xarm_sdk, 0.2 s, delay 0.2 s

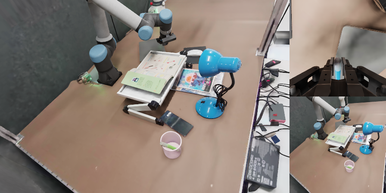R 294 376 101, -29 39 -87, -75 -66 -5, 15. Camera 796 -599 729, -45 52 -72, 86 47 -20
arm.set_servo_cartesian([293.7, 376.2, 100.7, -177.0, 29.1, -47.1])
arm.set_gripper_position(150)

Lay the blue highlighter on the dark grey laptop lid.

arm.set_servo_cartesian([208.4, 396.4, 65.2, -180.1, 31.4, -45.1])
arm.set_gripper_position(0)
